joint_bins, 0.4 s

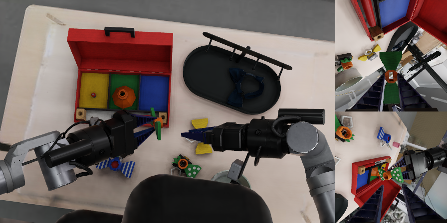R joints -13 -33 22 -92 -94 67 73, 277 -23 196, -7 87 -49, -35 44 83, 41. L joints -12 57 -57 -107 24 4 -58, 298 71 148, 49 -67 -57, 82 12 56, 27. Camera 137 10 1222, 18 2 -98, 14 -99 0

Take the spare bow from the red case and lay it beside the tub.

123 145 132 151 106 146 104 102 160 117 138 141 136 78 121 0
